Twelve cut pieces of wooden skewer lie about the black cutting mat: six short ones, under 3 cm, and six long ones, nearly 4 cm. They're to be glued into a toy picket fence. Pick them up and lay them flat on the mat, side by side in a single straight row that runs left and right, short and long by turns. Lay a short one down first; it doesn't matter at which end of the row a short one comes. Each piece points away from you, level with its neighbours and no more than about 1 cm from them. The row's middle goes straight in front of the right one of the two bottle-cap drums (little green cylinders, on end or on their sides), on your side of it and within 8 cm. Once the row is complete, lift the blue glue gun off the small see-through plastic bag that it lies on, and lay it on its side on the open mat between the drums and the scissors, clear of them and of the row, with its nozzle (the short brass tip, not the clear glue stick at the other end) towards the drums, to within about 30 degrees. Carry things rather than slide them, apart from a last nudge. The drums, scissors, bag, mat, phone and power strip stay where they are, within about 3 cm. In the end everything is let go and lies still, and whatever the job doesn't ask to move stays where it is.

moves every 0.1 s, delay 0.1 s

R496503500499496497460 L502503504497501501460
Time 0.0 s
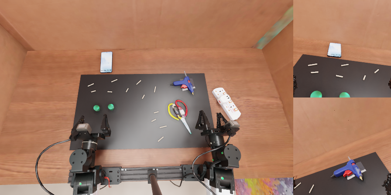C569 R571662295497503600592539502097 L444664291498506600599485503098

R492506499498491494460 L505505509495502502460
R480514498494478485460 L511512520488506505460
R466521497491465477478 L516515529483509507478
R453523495490453471490 L520516536479511509488
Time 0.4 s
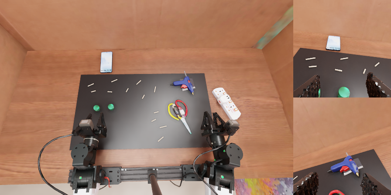C569 R571669295488514598595531507036 L446672295501522597599487502038

R444513492494446468500 L523509540481513511500
R443502491500442467500 L525505542482515511500
R448499492503442466500 L526504544483515510500
R452500495506442466500 L527506545483516510500
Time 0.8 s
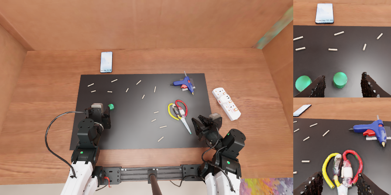C569 R554682291444547569581514556036 L453683309510555583599496491037

R457501498509443466500 L528506545483516509500
R462504501509444467500 L528508545483516509500
R466509503508447468500 L528508547483517508500
R469512507507448468500 L528503548483517508500
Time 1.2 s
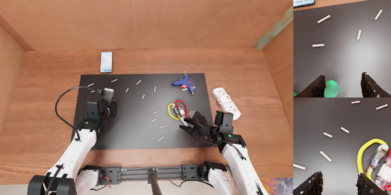C569 R539688286432569524537504593036 L459690320514578561597500477037

R471516508505450468500 L528498548483517507500
R476512509504456471500 L527492546486515506500
R480507510504461475500 L525490543489514505500
R487506511505472482500 L520503532494511503500
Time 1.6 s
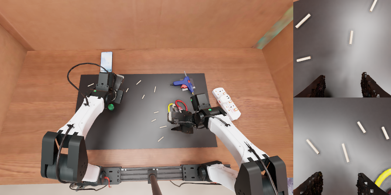C569 R531693285448585493494505600036 L465692331514590541594500466037

R490510512505480488500 L515516525497508501500
R495507510504489493500 L510515513498506500500
R497501509504494497500 L509506510500504499500
R497495509504497499500 L509494510503504499500
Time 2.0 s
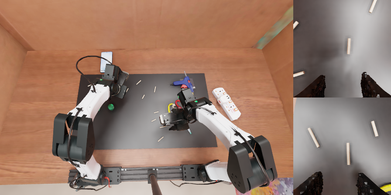C569 R530697286459590487479505598036 L466698334514593534592500461037

R495493508504497501500 L509492511504503498500
R494493508503498501500 L508492510503503498500
R494493508503498501500 L508492510503503498500
R495495506 L507494508503502498500
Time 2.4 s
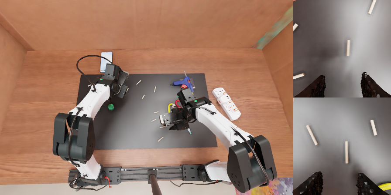C569 R529696287459591488477502597036 L467696336515592536592501460037

R497498503 L505499503
L502501501
L501502500
hold
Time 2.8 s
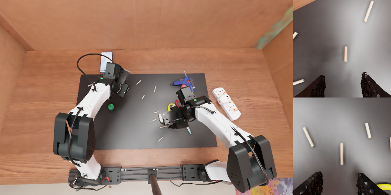C569 R529696288459591489477502597036 L469696336517591537591500459037

hold
hold
hold
R496512498 L502513504499501501500
R491525497 L505525508
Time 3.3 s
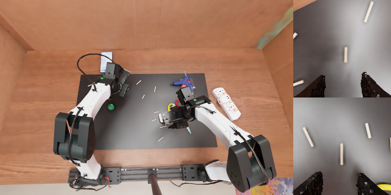C569 R528696288459591489476501597036 L469696337517591538591500459037

R490533493 L507532509499502501500
R494536485495502499500 L506529508
R497533486495503499500 L503524506
R499530488495503499500 L502522504
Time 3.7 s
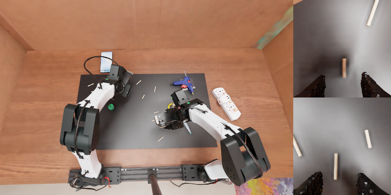C569 R524705289458590490474498597036 L471707341517591537590500457037

R501525488495503499500 L500519501
R502521489496503499500 L500516499
R503516490497503499500 L498513497
R503513490497503499500 L498511495
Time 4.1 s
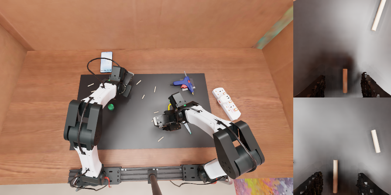C569 R523710288458590490475499597036 L472711343518591538590500457037

R504510490497502499500 L498509494
R504508490497502499500 L497508493
R504508491497502499500 L497508493
R504507491497502499500 L497508493
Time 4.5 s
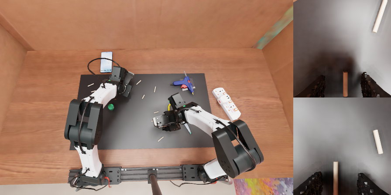C569 R523711288458590490476500597036 L472711343518591539590501457037

R504507491497502499500 L497508493
R503505493497501499500 L497508493
R502504495 L497507493
R502504495 L497505495
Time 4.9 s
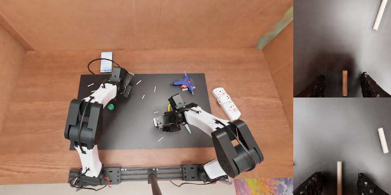C569 R523712287458590489476501597036 L472712342518591538590500457037

R502504495 L498504497
R502504495 L498504497
R502504495 L498503497
R502504495 L498504497
R503504495 L498504497
R503504495 L498504496
R502504495 L498504497
R502504495 L498504497
R503504495 L498503497
R502504495 L498503497
R502504495 L498503497499500501464
R503504495 L498503497499500500464
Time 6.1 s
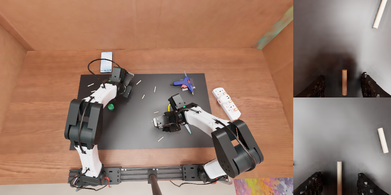C569 R523712287458590489476501597036 L473712342519591537590499456014

R502504495 L495503498499499502487
R502504495 L495504497
R502504495 L495504498
R502504495 L494504498
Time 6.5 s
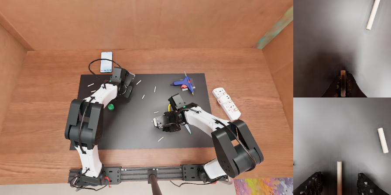C569 R523712287458590489477501597036 L474712342520591537590499456004

R502504495 L495479504505499501497
R503504495 L496455510511499499497
R502504495 L492442503510497499497
R502504495 L491430499509495499497
R502504495 L480436480506489499497
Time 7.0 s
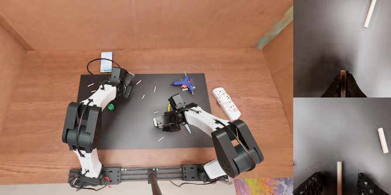C569 R523712287458590489477501597036 L473704339519590540590501456004

R503504495 L470449465504484499497
R503504495 L461466451501479499497
R502504495 L456476448501476499497
R502504495 L455483446501475499497
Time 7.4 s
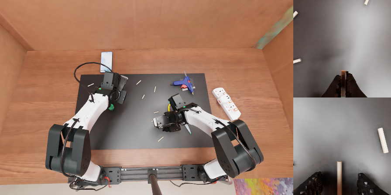C569 R523712287458590489477501597036 L463695323512591540595501469004

R503504495 L455487446501474499497
R502504495 L460498453501476499497
R502504495 L465509460502479499497
R502504495 L474518473502484499497
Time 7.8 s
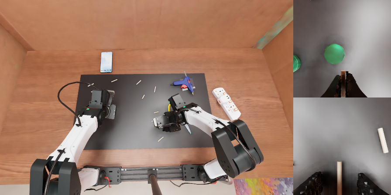C569 R523712287458590489477501597036 L451699303502592538600501491004

R502504495 L481520484503488499497
R503504495 L492515497504492499497
R502504495 L499511502504494500497
R503504495 L503508506503495500497
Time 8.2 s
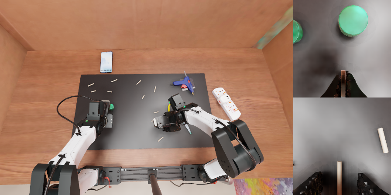C569 R523712287458590489477501597036 L448707298500592539600501499004

R502504495 L504507505502496500497
R502504495 L504503505502497499497
R502504495 L503500506502497499497
R503504495 L501496506503497499497
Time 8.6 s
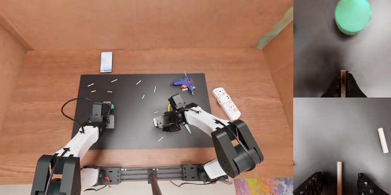C569 R523712287458590489477501597036 L449711297499592538600501500004

R503504495 L500494507503497500497
R502504495 L500493507503498500497
R502504495 L500493507503498500497
R503504495 L500493507503498500497
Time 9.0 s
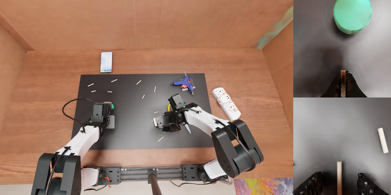C569 R523712287458590489477501597036 L449712297498592538600501501004

R502504495 L500493507503498500497
R502504495 L500493507503499500497
R503504495 L500493507
R502504495 L501493506
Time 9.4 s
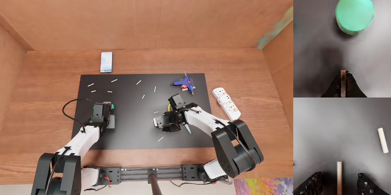C569 R523712287458590489477501597036 L449712297498592538600502503004

R502504495 L501493506
R502504495 L501494506
R503504495 L500495505
R502504495 L500497504
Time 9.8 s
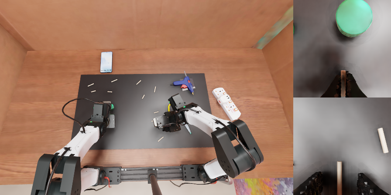C569 R523712287458590489477501597036 L449711298498592540600501503004

R502504495 L500498502
R502504495
R503504495
R503504495
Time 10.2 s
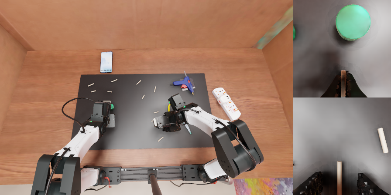C569 R523712287458590489477501597036 L449710299498591541600501503004

R502504495498500499464 L500500500500500500514
R502504495498500499464 L500500500500500499506
R503504499500500499488
R503504501
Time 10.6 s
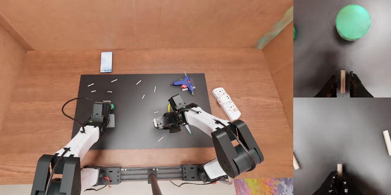C569 R523712285457589487477503597004 L449710299498591541600501503009

R504504501
R504504501
R504504501
R500484509509500501497 L501479508508500499500
R496464518517500505497 L502457516517500498500
R489455519515506504497 L494453510514500499500
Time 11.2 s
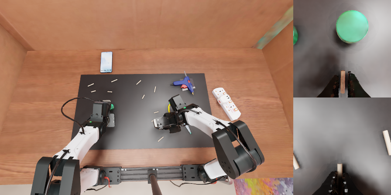C569 R523710286457590491477499597004 L450704302498587549600500503009

R481452518511511504497 L486463498505500499500
R463467515504525503497 L464484482497500500522
R449476519501539503497 L448495474495502500522
R438479522499550504497 L438501467494504500512
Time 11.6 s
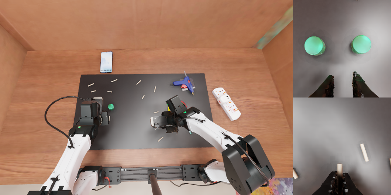C569 R513703288455589505491490599004 L438694299495585552600500509030

R437481523496559504497 L439505464493508500500
R437484525495564504497 L441503465494511500500
R437485527496566504497 L441500468495512500500
R437483530498567505497 L449502473496513499500
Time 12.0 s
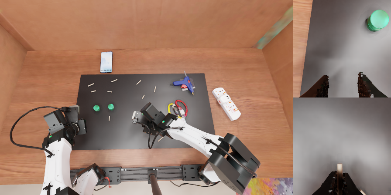C569 R492703290464591521540494591004 L413694286493590544599501514030

R437482529500567506497 L456504476496513499500
R436482529502567507497 L472504484498512499500
R435480528503566508497 L483503490499510499500
R440480527505560509497 L496504495500508497500
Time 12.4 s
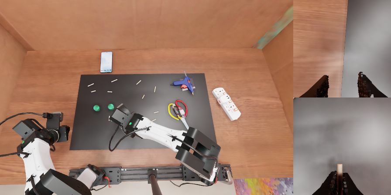C569 R472703293488594533585493553004 L400693279495591541600503507030

R445480526506554510497 L501505498500506497500
R459489522507542510497 L505505499500504496500
R469498518507531510497 L505505499499502495500
R480504513506519507497 L505505498499501495500
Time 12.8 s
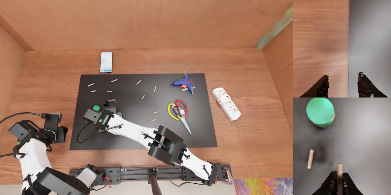C569 R458705298501593538599495511004 L399693279496591541600504503030

R484505510505511505497 L505505499500501495500
R487502508504506504497 L504504499500501496500
R487499507504503503497 L503503499
R488494507504502503497 L502502499
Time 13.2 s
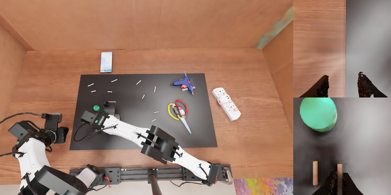C569 R456711298503592538600496502004 L400694278500591541600500502030

R488492507505501503497
R491489507504500503497
R492488507504500502497
R492488507504500503497
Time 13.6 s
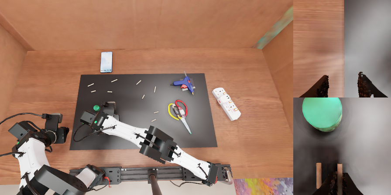C569 R455712298503592539600496501004 L400694278500591541600499502030

R492488507504500503497
R493488507504500502497
R494488506504500502497
R495489506503500502497
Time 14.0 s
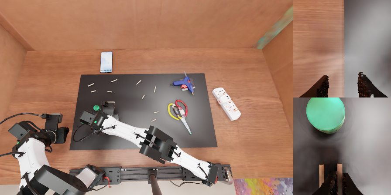C569 R454711299502592540600497501004 L400694278500591541600499502030

R498493503
R498494502
R499496501
R499497501
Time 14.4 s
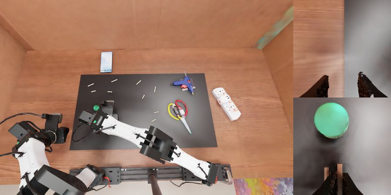C569 R453710300501591542600498501004 L400694278500591541600499502030

R499497500
R500498500
hold
hold
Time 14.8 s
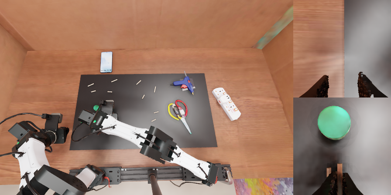C569 R453709300501591542600499501004 L400694278500591541600499502030

hold
R500501499
R499502499
R498502499
R496502499
R497503499
R498506499
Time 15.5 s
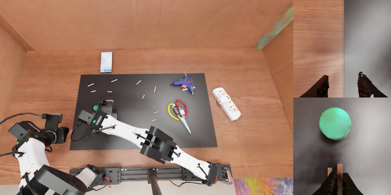C569 R452708300500591542600499501004 L400694278500591541600499502030

R500508499
R500508499
R500508499
R500506499
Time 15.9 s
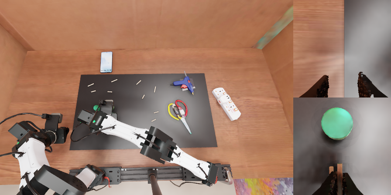C569 R452709300501591542600498501004 L400694278500591541600499502030

R499503499
hold
hold
hold
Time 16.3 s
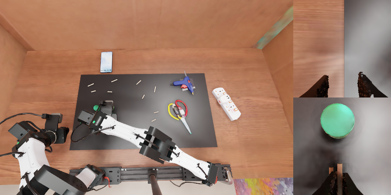C569 R452710300501591542600498502004 L400694278500591541600499502030

hold
hold
R501500500500500500514
R501500500500500500505
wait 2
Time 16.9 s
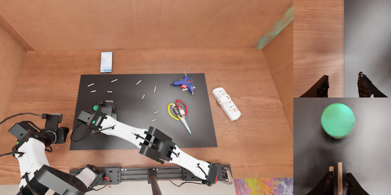C569 R452710300501591542600498502007 L400694278500591541600499502030

hold
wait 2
R496476502502500504500 L504493507500502500500
R492452504504500509500 L509485514500505501500
R499454505504495509500 L520485535501513502500
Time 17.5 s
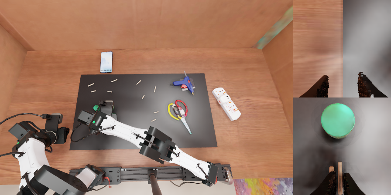C569 R452709300501591542600499502007 L402694278503592540600497501030

R506457505504490508500 L528487554502520503500
R528469507502474504523 L537492564501524501500
R547484506501461499523 L539495566501525501500
R564490508500450495511 L540495567502525502500
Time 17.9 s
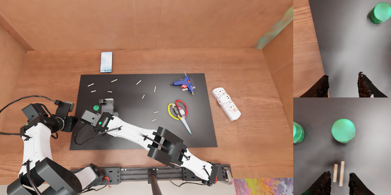C569 R460702302483588544597507524029 L415692299514592537595497470030

R565488507500443495500 L540494568502525502500
R561488502500438495500 L541494568502526502500
R556489499500435497500 L542495568502527501500
R553490497501433499500 L544496567502528501500
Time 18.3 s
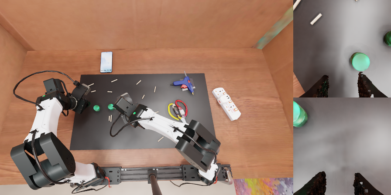C569 R485702307471591529573502568029 L427692321524592531583497445030

R551489496501431501500 L546496568503529501500
R550488495502430503500 L548499568504530500500
R550487495503430505500 L549502568505531499500
R541490497504436508500 L546514561504529498500
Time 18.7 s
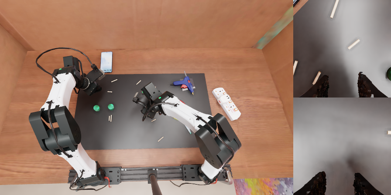C569 R505703307467594504530506595029 L438693341530592523566497425030

R531491503506441511500 L542524554504526498500
R515500507507454512500 L533531538504520498500
R508512504505465510500 L525532526504515498500
R499516500503478508500 L519526514503510498500
